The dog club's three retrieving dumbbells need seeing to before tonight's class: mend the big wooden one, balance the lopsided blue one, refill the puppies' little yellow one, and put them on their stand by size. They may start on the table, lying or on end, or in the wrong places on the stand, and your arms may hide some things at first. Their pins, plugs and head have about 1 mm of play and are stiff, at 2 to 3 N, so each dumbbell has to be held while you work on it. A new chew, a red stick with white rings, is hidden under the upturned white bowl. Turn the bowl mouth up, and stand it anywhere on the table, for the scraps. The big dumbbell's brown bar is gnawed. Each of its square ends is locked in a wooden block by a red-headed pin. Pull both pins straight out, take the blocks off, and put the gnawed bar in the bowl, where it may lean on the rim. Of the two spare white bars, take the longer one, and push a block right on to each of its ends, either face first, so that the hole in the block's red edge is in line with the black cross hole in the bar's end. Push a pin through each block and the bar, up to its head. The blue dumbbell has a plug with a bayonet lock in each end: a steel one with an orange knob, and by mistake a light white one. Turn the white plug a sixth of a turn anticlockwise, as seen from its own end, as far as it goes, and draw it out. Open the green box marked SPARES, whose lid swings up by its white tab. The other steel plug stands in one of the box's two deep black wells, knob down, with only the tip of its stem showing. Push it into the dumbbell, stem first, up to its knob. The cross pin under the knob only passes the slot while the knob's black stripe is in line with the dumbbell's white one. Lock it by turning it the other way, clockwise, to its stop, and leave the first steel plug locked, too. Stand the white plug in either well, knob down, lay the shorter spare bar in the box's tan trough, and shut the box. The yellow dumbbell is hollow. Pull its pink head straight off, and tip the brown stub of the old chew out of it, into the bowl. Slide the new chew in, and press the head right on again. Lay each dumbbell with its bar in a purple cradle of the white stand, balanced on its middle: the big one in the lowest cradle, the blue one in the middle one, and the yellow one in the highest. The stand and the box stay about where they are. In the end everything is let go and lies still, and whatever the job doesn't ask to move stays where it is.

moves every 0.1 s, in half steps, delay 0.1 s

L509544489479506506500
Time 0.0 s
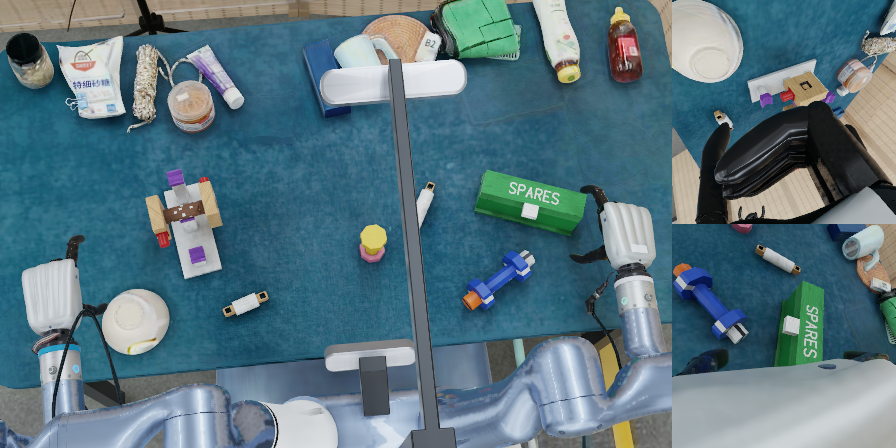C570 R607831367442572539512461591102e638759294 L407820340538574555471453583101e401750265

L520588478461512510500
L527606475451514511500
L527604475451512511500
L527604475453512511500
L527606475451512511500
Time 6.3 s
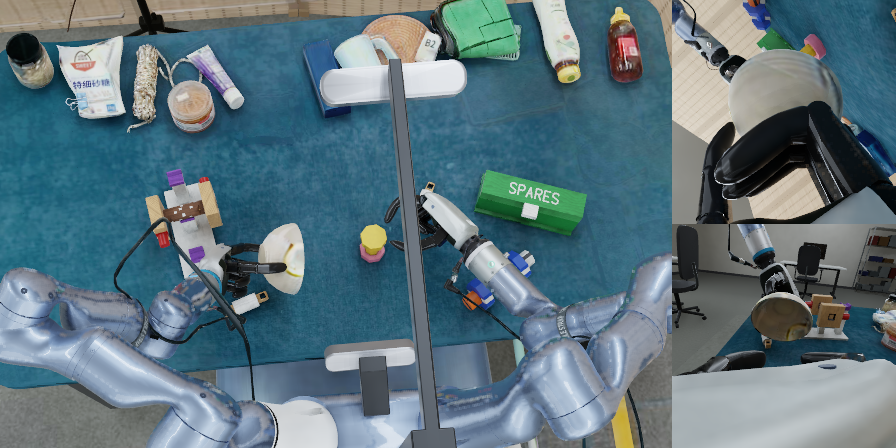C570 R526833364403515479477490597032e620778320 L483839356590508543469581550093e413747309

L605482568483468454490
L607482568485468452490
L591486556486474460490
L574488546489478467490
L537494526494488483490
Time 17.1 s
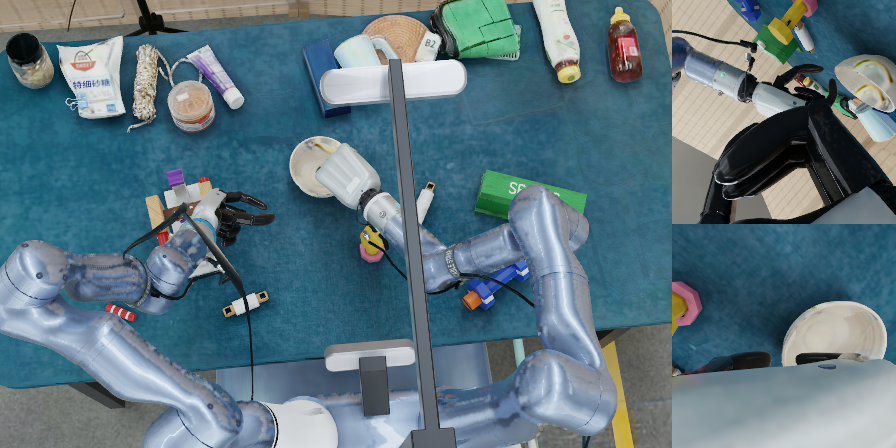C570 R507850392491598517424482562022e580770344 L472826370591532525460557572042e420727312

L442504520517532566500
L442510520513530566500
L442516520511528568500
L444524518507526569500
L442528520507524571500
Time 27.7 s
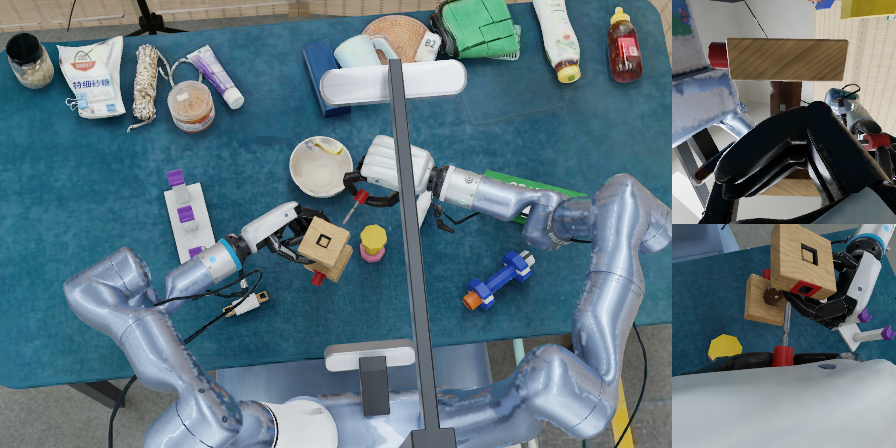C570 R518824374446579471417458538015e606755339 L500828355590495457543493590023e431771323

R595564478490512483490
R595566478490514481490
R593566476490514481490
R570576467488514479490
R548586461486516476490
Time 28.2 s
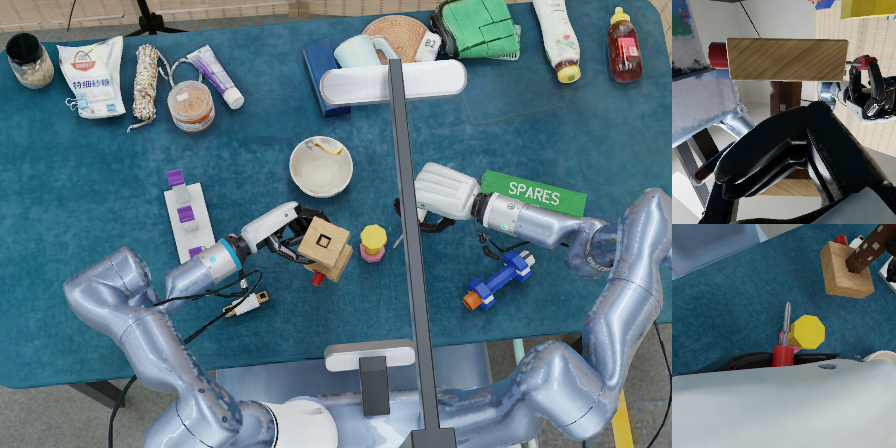C570 R540841368458586471417476550015e613756334 L500828355590495457543493590023e431771323

R515594449482518476490
R498600445481518474490
R485586450482514482490
R486574460487512489490
R492550479494508495490
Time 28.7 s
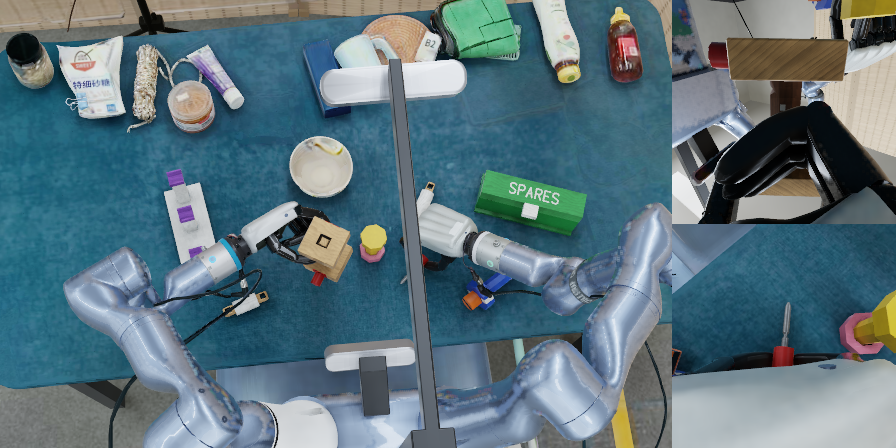C570 R542864359472590466422499562015e615764332 L500828355590495457543493590023e431771323

R493530487494504499490
R498514500
R500506500
hold
hold
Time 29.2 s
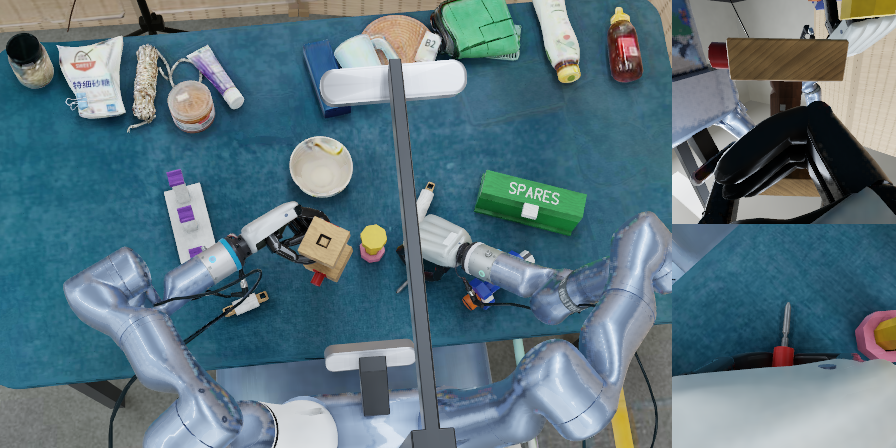C570 R541868357471589464423500564015e614768332 L500828355590495457543493590023e431771323

hold
R500500498500500500522
R500500498500500500522
R500500500500500500516
R500500498500500500505
hold
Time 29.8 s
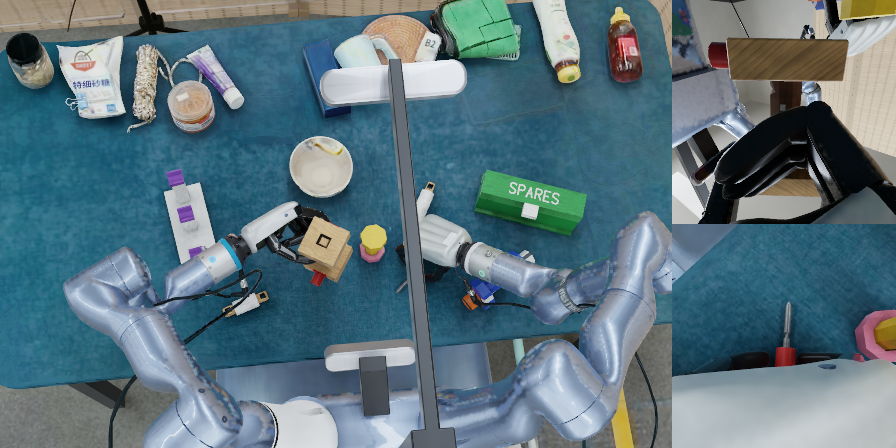C570 R541868357471589465423500563025e614767331 L500828355590495457543493590023e431770324

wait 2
R500472502502498502500 L509512509503502512490
R503442506504498504500 L518526518503504524490
R502408516511494509500 L527536529504506537490
R498388520518490516500 L533544534506506543490
R486384521522486518500 L531538531504506537490
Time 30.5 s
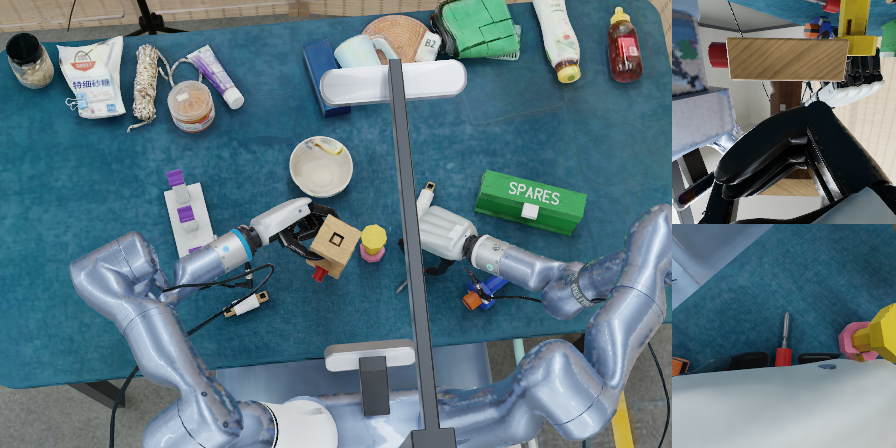C570 R541852359467589469420491560026e617759331 L505836359587518454547501588023e435764328

R474388519524486519500 L525530527503504530490
R452396515522488518500 L514516516502502516490
R436402511518488516500 L505500507
R419426503513492511500
R407446500511494509500
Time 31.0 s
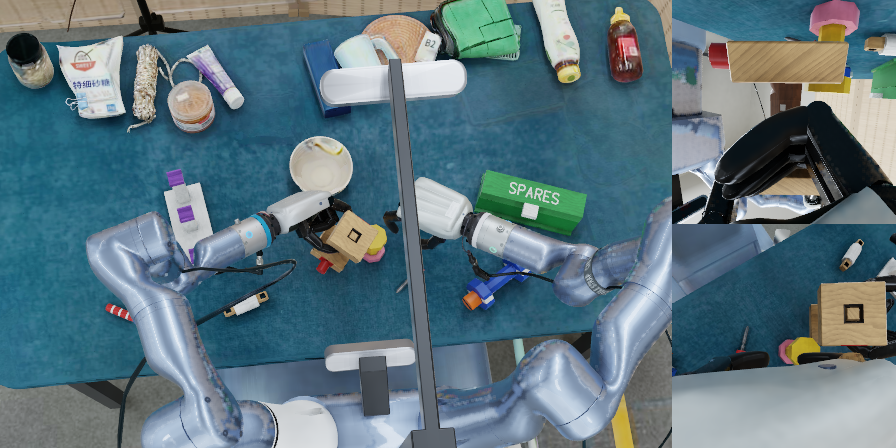C570 R529828363457589481417470548026e617750332 L509840362583529452548507587023e441758332

R409474488501496506500
R417488487
R453496489
R481496492
hold
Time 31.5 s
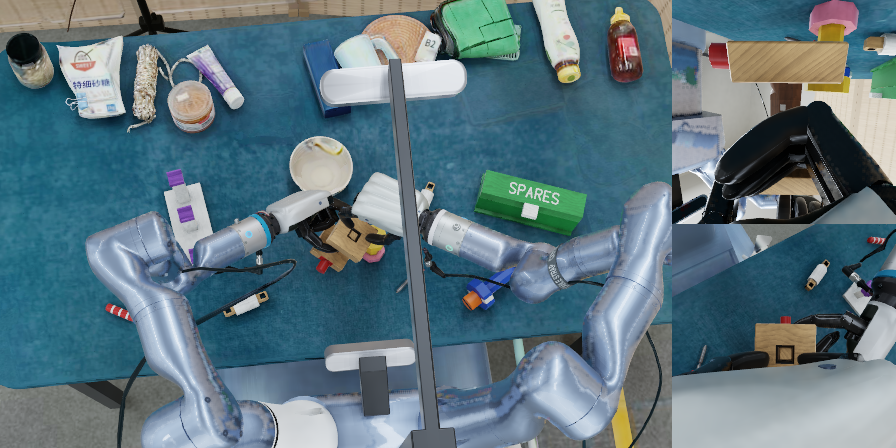C570 R514824361455588481417468546026e612752336 L508840363583530452548506588023e441758332

hold
hold
R498500500500500500540
R498500500500500500540
R498498500500500500535
R498498500502500500520
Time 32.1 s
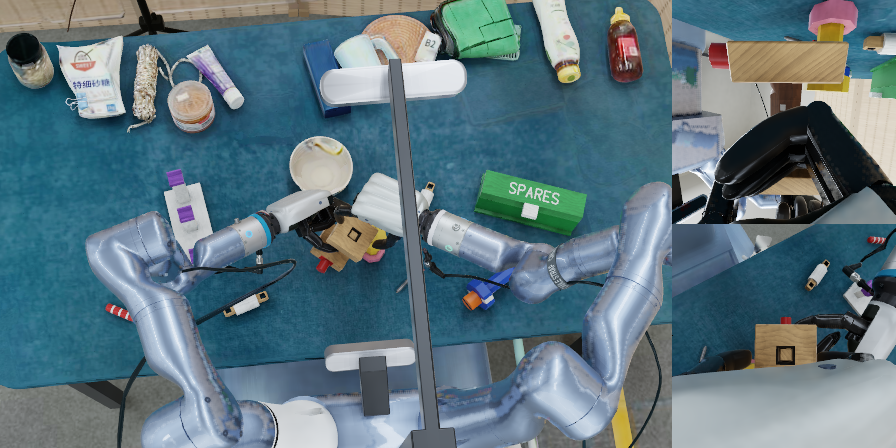C570 R514825361456588481417468547069e612752336 L508840363583529452548506588023e441758332

R498498500502500502511
hold
hold
hold
hold
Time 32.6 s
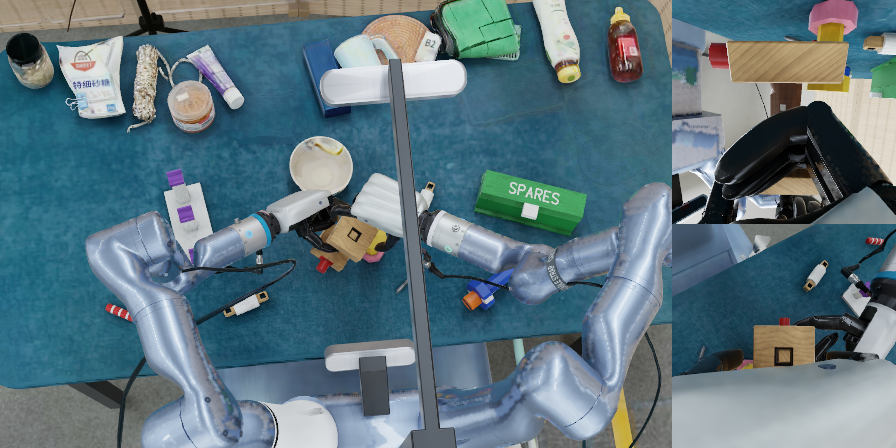C570 R514824361455587482418467546077e612753336 L508840363583529452548506588023e441758332

R498510502498500502500
R496520504496498504500
R498516502
R498516502
R496516502498500500500
R496518502
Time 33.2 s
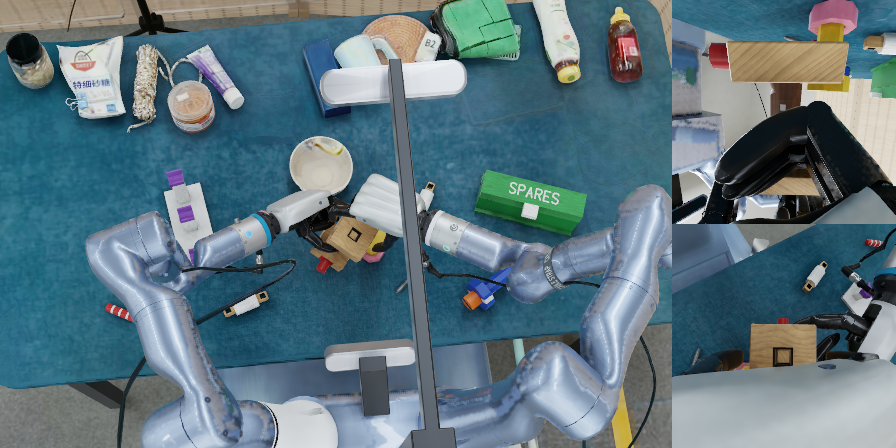C570 R512828361453586479418467547077e611756336 L508840363583529452548506588023e441758332

R496516502498500500500
R498510500
R498510500
R496512500
R496512498
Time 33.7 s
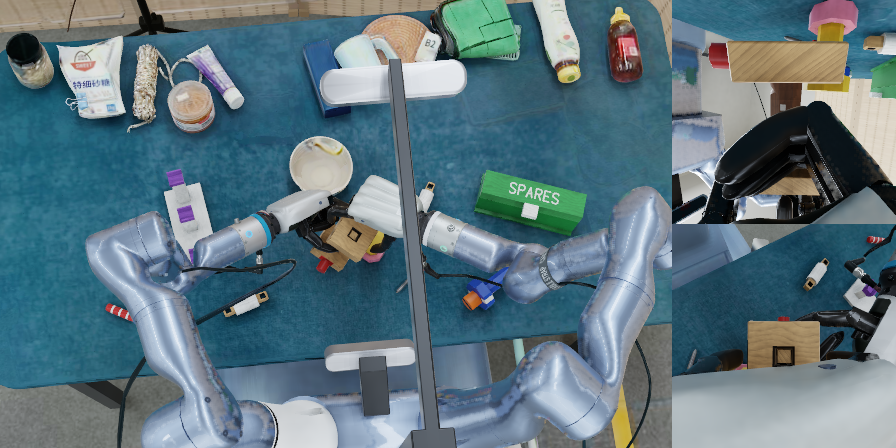C570 R512831362453586479418467547077e610759337 L508840363583529452548506587023e441758332

R498506498
hold
hold
hold
R500500500500500500460
R500500500500500500460
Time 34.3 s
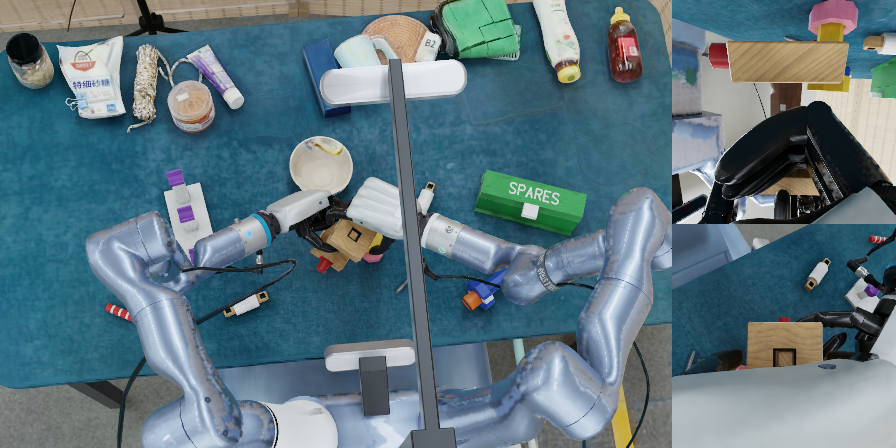C570 R511832362453586478418467547063e610760337 L509840363583529452548506587023e441758332

R500500500500500500460
R500500500500500500460
R500500500500500500460
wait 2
R502492500
R506484499
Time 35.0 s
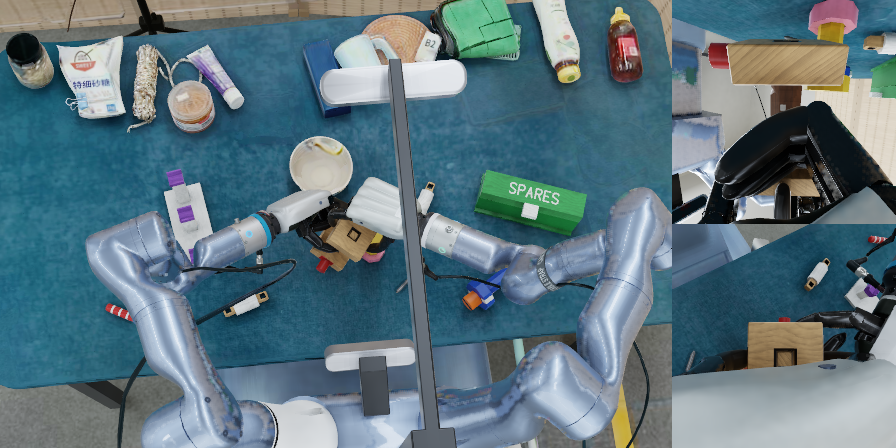C570 R512831361453586478418467547063e610759337 L509840363583529452548506587023e441758332

R508472497
R510466497
R514472499
R516478502
R544488507
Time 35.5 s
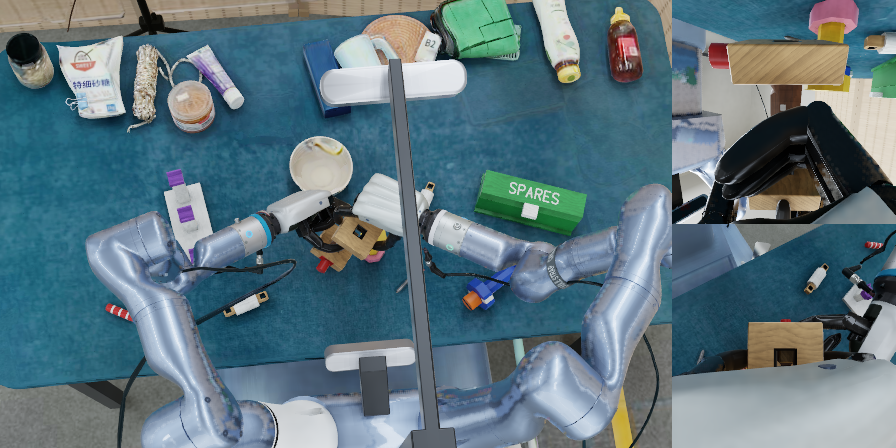C570 R515825361453586478418467547063e613753335 L509840363583529452548506587023e441758332

R567496509
R595520518501504492490
R603534519499506488490
R602556521496510481490
R596568522494512479490
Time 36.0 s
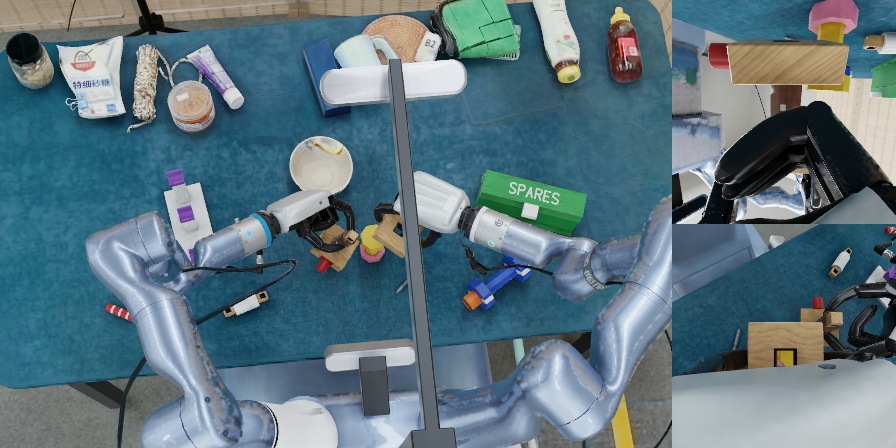C570 R535831364458588478418473550063e618749331 L509840363583529452548506587023e441758332

R586580521492512477490
R580586521492512477490
R567592517490512479490
R558600518490512477490
R539590514494510481490
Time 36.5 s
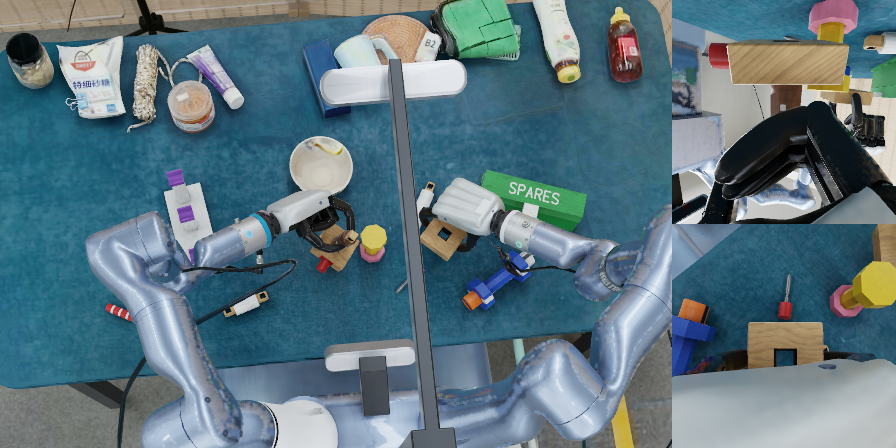C570 R555853369474593475420494560063e619754330 L509840363583529452548506587023e441758332

R525580509495508487490
R512554503496504496490
R504534500
R500514500
R498506498
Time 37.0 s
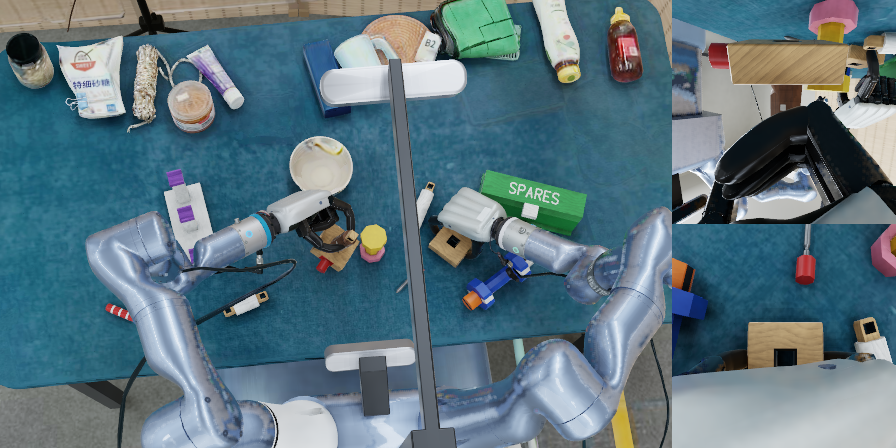C570 R558866370479594474422500563063e617763331 L509840363583529452548506587023e441758332

hold
hold
hold
hold
R500500498498500500522
R500500500498500500522
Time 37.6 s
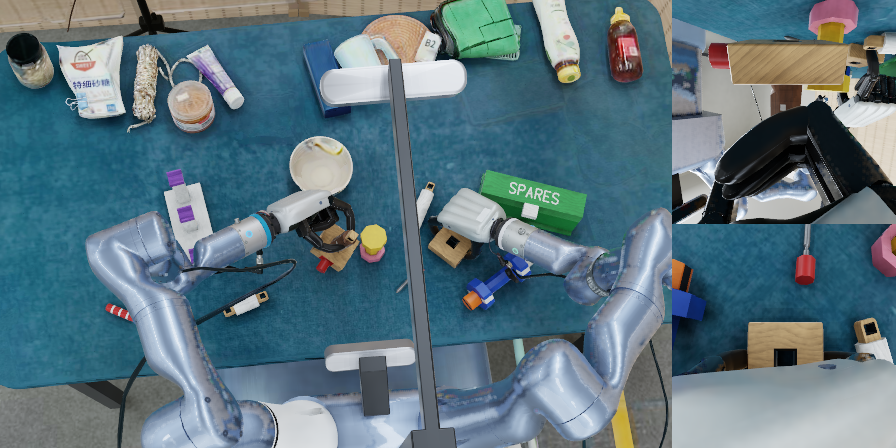C570 R558866370478594474422499563063e616763331 L509840363583529452548506587023e441758332

R500500500500500498518
R500498502502500498506
hold
hold
hold
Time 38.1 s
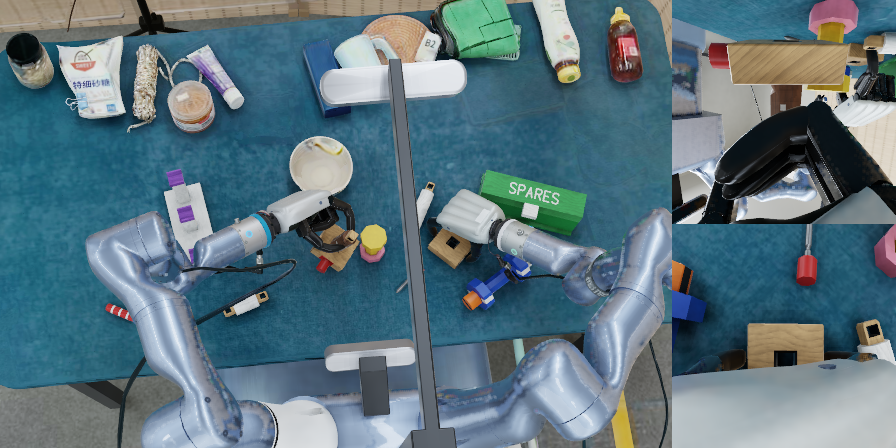C570 R558866370479594474422500563071e616763331 L509840363583529452548506587023e440759331

L492498501487488491490
L482494502474478483490
L470492501463466474490
L466486502455458467490
L462486502451454465490
L461486504451454465490
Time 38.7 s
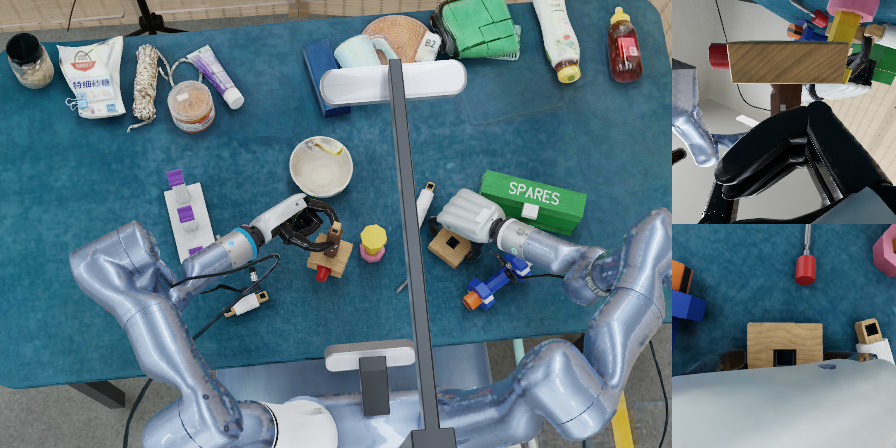C570 R558866370479594474422500563071e617763331 L502837363597493477524530592023e433761328

L461488504451454465490
L461488504451456465490
R500486500498500502500 L461486504451456465490
R498472500 L461486504451456465490
R481450504495512512500 L468488503451456465490
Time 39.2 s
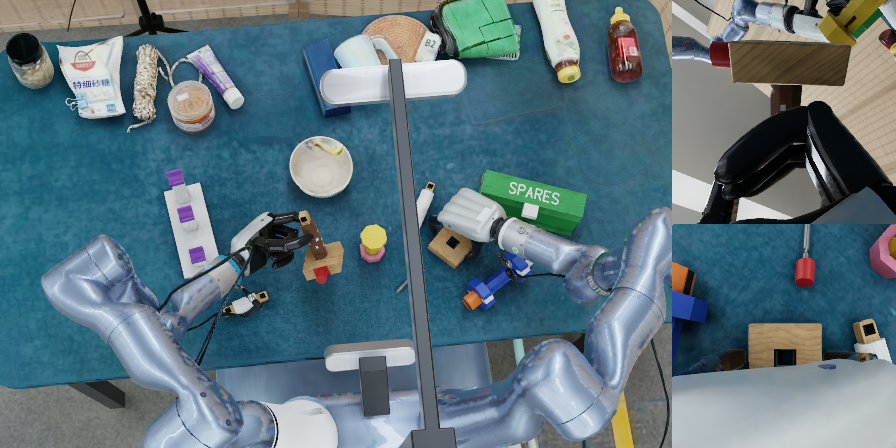C570 R558863370478594473422500563071e617761331 L492834364588462528505565575023e426760323

R463434504488522521500 L474492503451456465490
R441434508478534534500 L491504507451454465490
R425442510471542543500 L505516509451454467490
R417446507467544549500 L519524506450456462490
R413448505462544550500 L527528507450456462490
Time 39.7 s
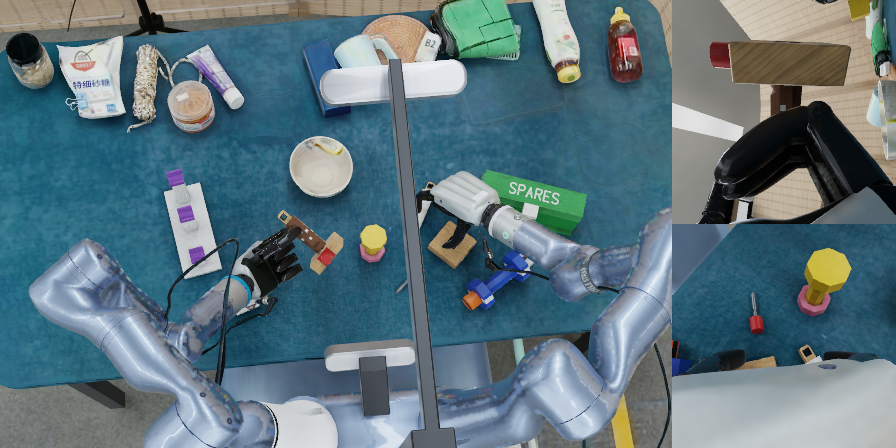C570 R543848373442575469447494585072e618758330 L490836366553462576506591541023e424759322

R413448507461540548500 L529528507449458464490
R411444507457538548500 L529528507450458462490
R409444506455534547500 L529528507452456463490
R409444504453530547500 L532528505450456462490
R423454504460524540500 L534526504450458462490
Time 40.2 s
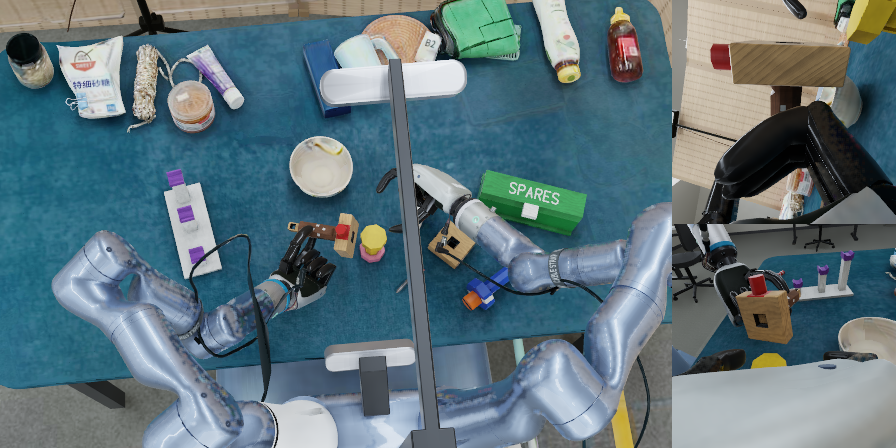C570 R522834376408531475479516596072e615762332 L495843368507494600529596504023e429760325

R437462503469518531500 L531526507451458465490
R466482500482508516500 L527522507459466469490
R484494496495500506500 L524516505467472474490
R496502498 L512508501483486486490
L508500503
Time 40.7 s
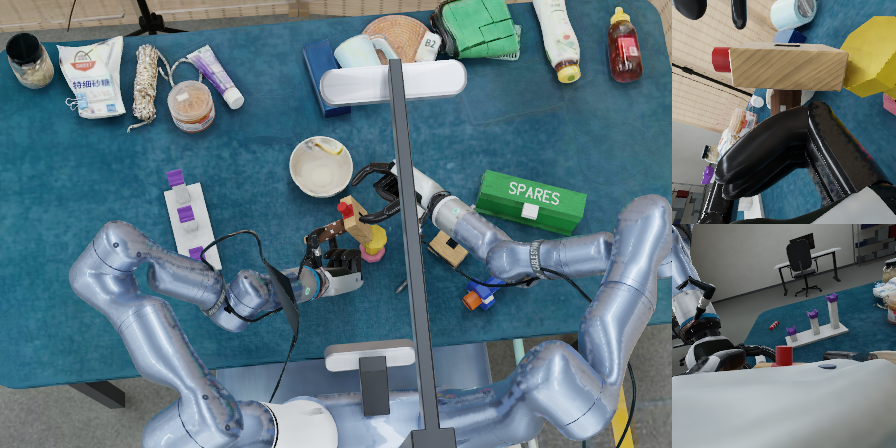C570 R514829376403514479483526595072e611762335 L501848369481527594553584486023e432759328

hold
hold
hold
hold
hold
hold
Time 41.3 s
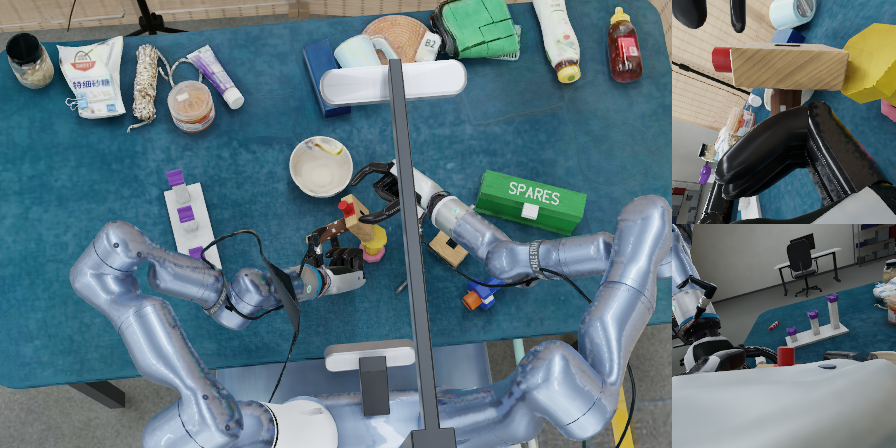C570 R514829376403514479483526595072e611763335 L501849369482527594553584486023e432759328

hold
hold
R500500500500500500460
R500500500500500500460
R500500500500500500478
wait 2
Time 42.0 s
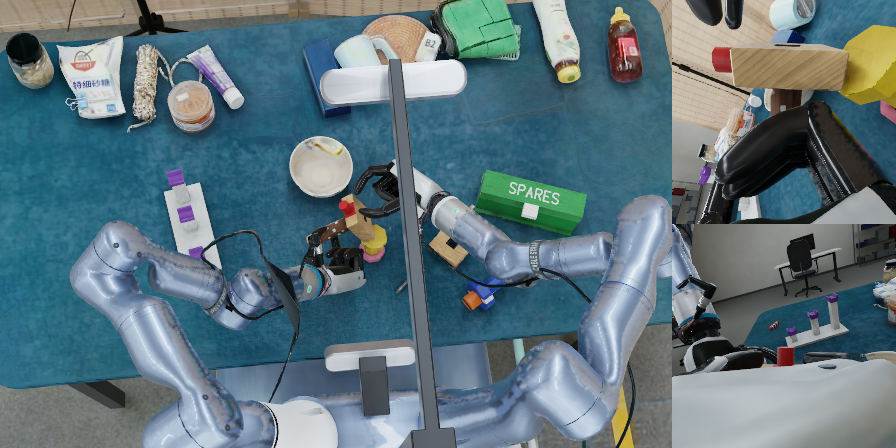C570 R514829376403514479483526595034e611763335 L501849369482527594553584486023e432759328

hold
R490504497
R483508494
R485506494
R488506495
R488508497
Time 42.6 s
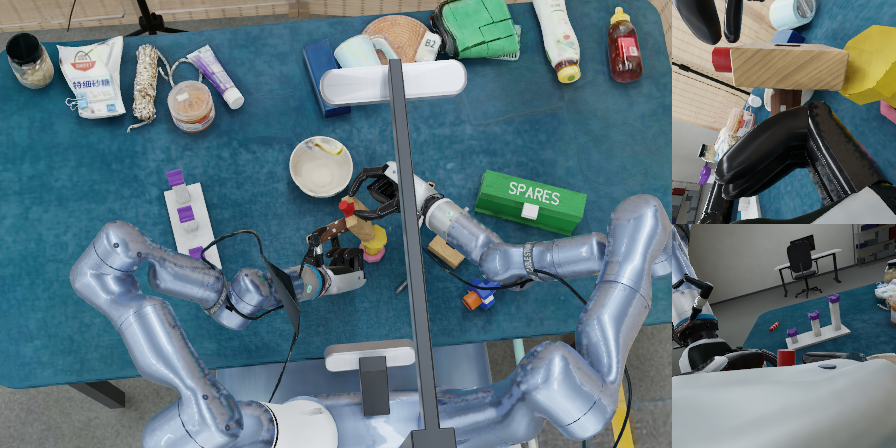C570 R512830376403514479483526595034e609764336 L501849369482527594553584486023e432759328

R487508495
R487508495
R490506495
R492506495
R490508495
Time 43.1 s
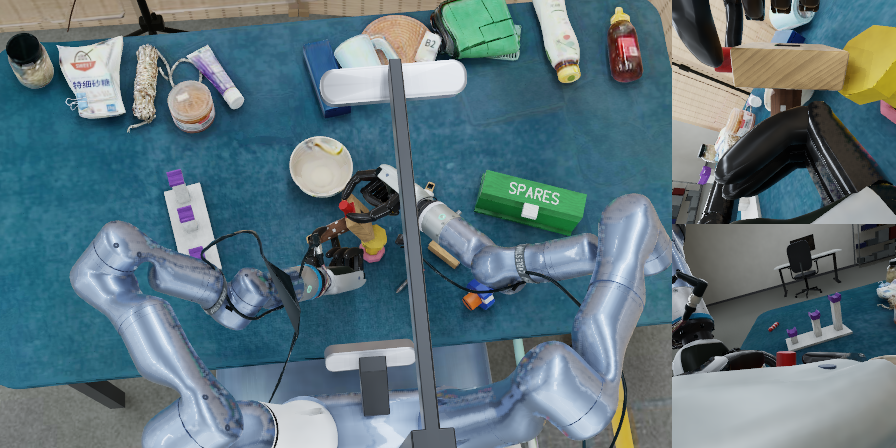C570 R509832375403514479483526595034e607766337 L501849369482527594553584486023e432759328

R490508495
R494504497
hold
hold
hold
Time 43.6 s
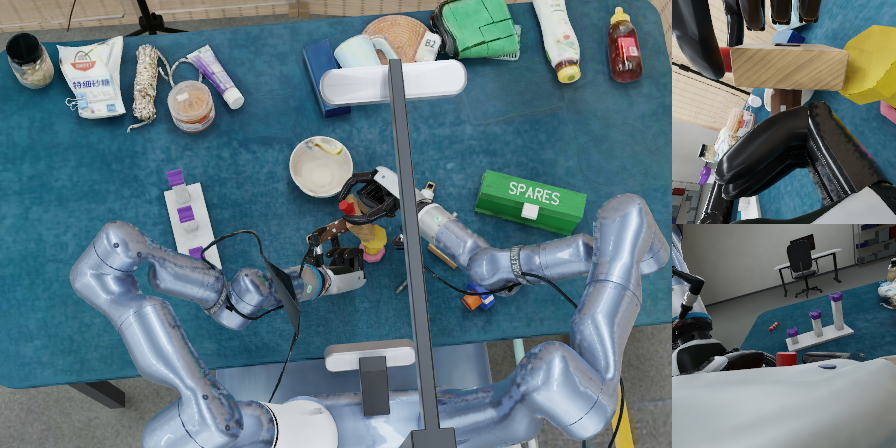C570 R508832374403514479483527595034e606767337 L501849369482527594553584486023e432759328

R502502500502500500469
R502502500502500500469
R502502500500500500489
R502502500498500500489
R502502500500500500489
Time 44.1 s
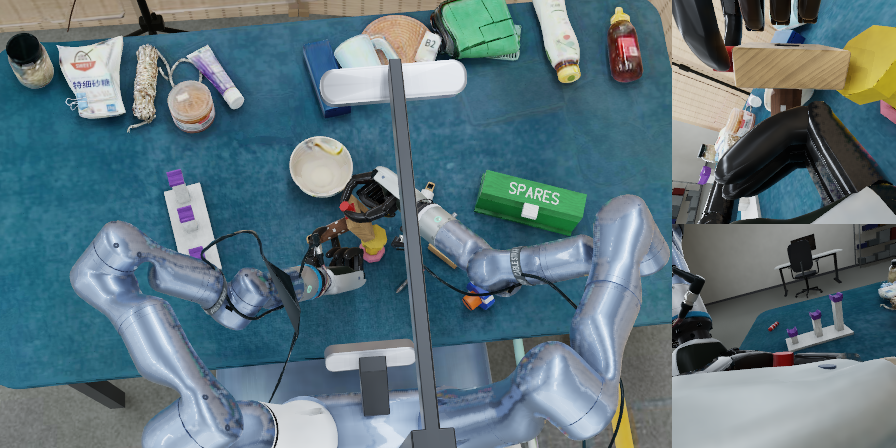C570 R507832374403514479483526595016e606768337 L501849369482527594553584486023e432759328

hold
hold
R498494502
R492486503
R485474504
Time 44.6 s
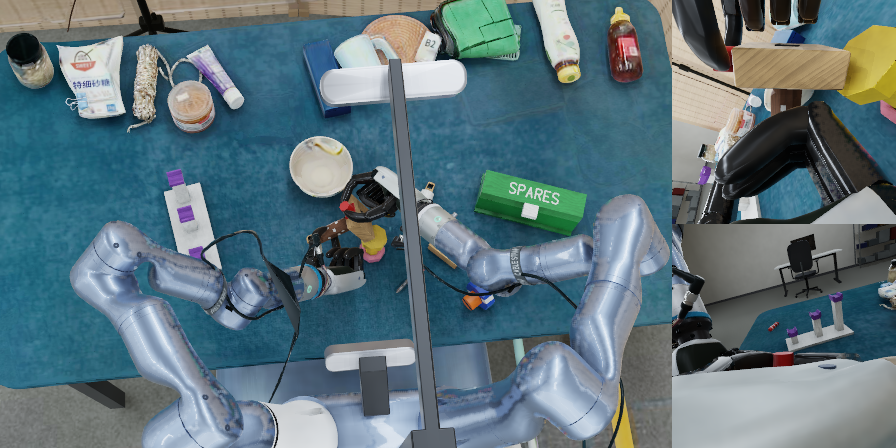C570 R507832374403514479483526595016e605766338 L501849370482527594553584486023e432759328

R479464506
R477460506
R479462506
R479464504500500502490
R479466504
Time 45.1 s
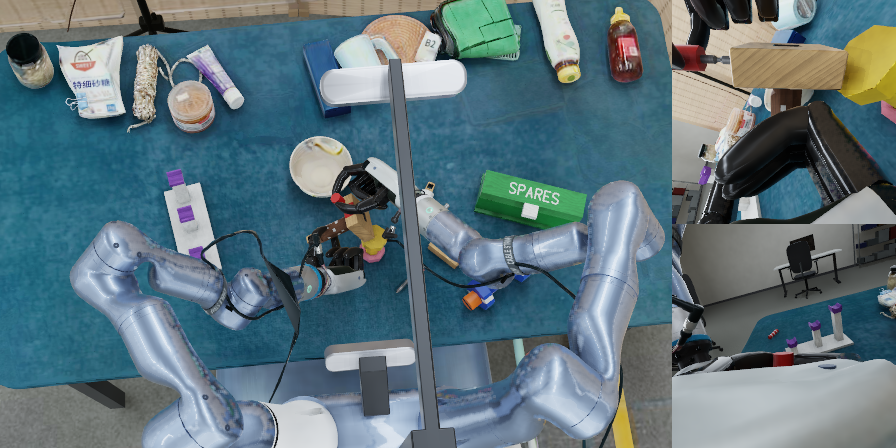C570 R503824376403514479483526595016e603761340 L501849370482527594553584486023e432759328

R492470495
R505472488
R532466465502498498490
R552458447
R565472437509490489490
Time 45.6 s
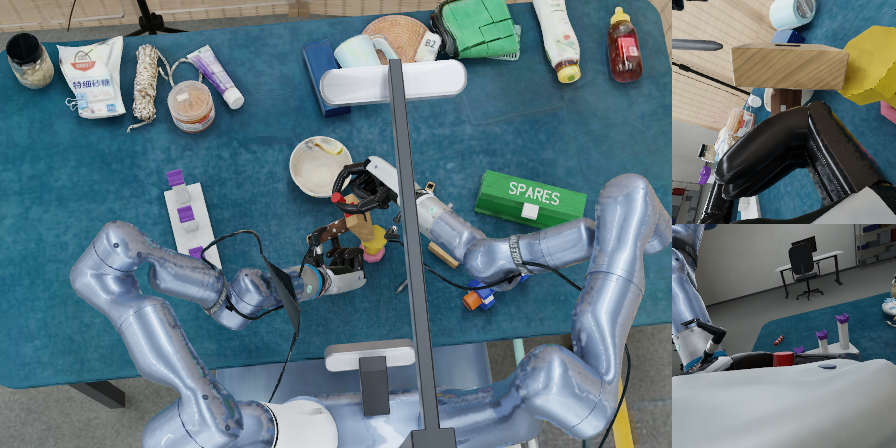C570 R507816369403514478482526595016e606754339 L501849370482527594553584486023e432759328

R567488435518480482490
R565516439529468471490
R563542440536460462490
R558560444536460460490
R556566446534460461490
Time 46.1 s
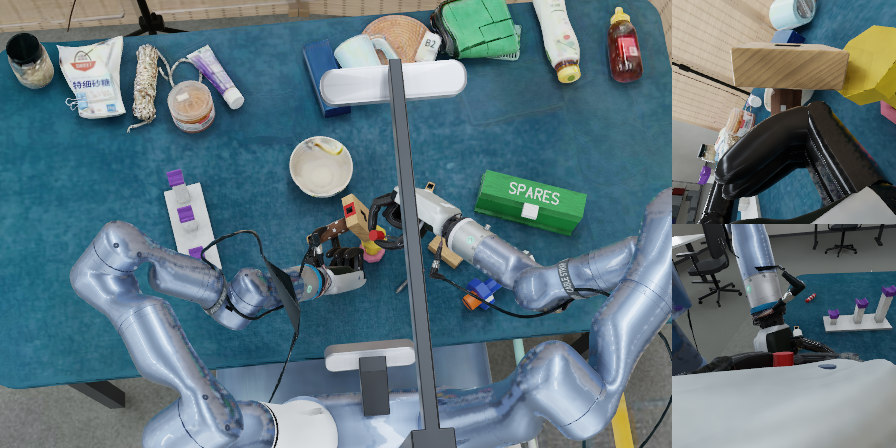C570 R522822354421548461459508591016e617749331 L501849370482527594553584486023e432759328

R552580449530464467490
R549592453527470471490
R545600453525472474490
R541600452525472476490
R543600452523472474490
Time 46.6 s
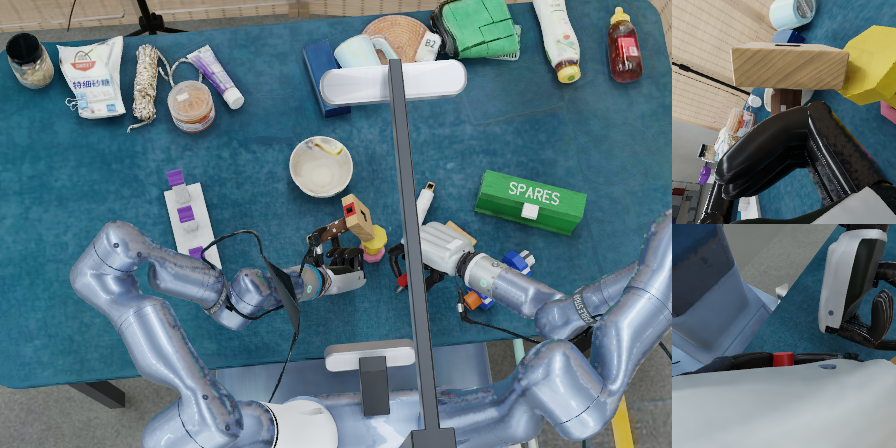C570 R535845342451577459435499576016e620757328 L501849370482527594553584486023e432759328

R541598452523474476490
R532588463518480482490
R523578470511486487490
R509552487507492493490
R503532494
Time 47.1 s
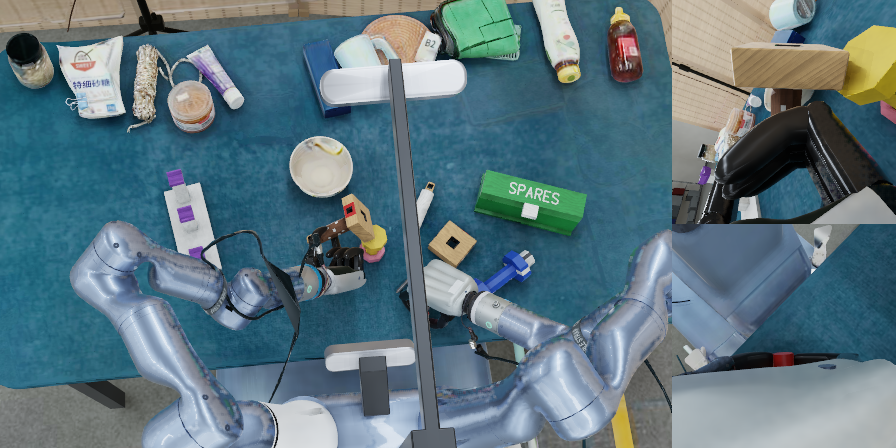C570 R542865334471589464423500564016e620770325 L501849370482527594553584486023e432759328

R498514498
R498504498
hold
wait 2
R500500500500500500522
R500500500500500500522
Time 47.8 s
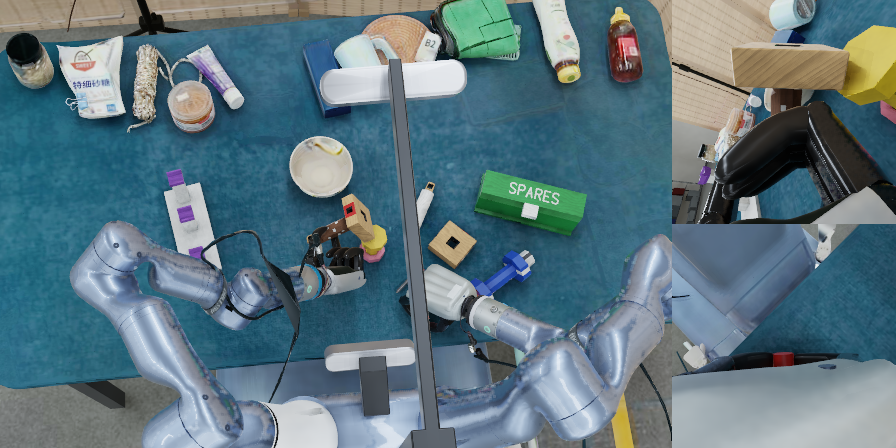C570 R542867334471589464423500564016e619773325 L501849369482527594553584486023e432759328

R500500500500500500516
hold
hold
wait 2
R505470507502498502500 L524488480498504482490
R509440513504498504500 L548476461496508463490
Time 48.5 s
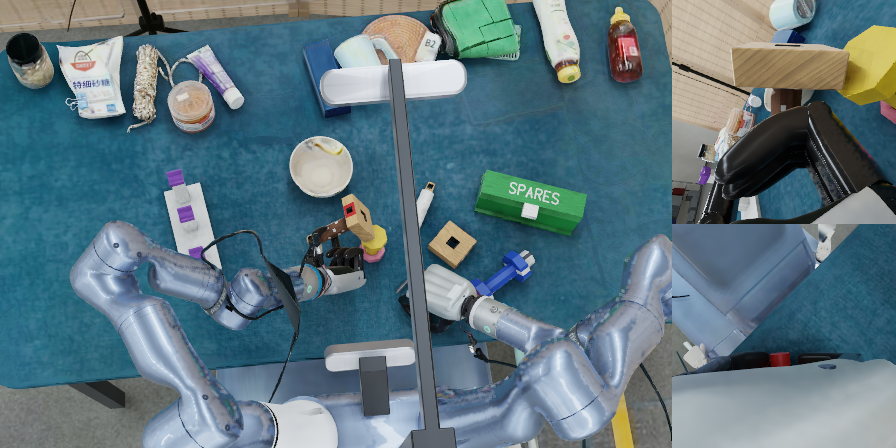C570 R542865334470588464423500563025e620770325 L502848368484528595556581485023e430761325

R524414535515492514500 L562470450493510453490
R535402550524486523500 L561470452495510453490
R548406563532482523500 L535482474497506472490
R545410565534482524500 L509494493499502492490
R510422561535482526500 L500498504
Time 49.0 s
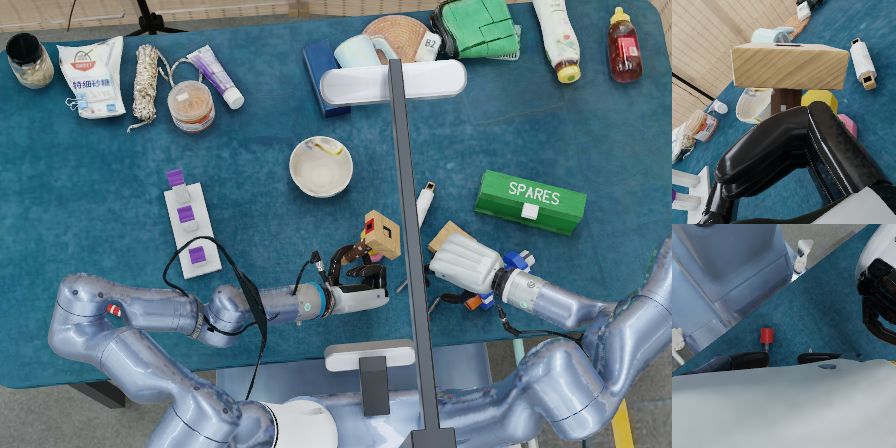C570 R549841345455586476419472552025e623759325 L513843359499535594576561478023e420772314

R474432558535482528500
R428442553533480530500
R402450550533480532500
R407460538527484527500
R424468530522486522500
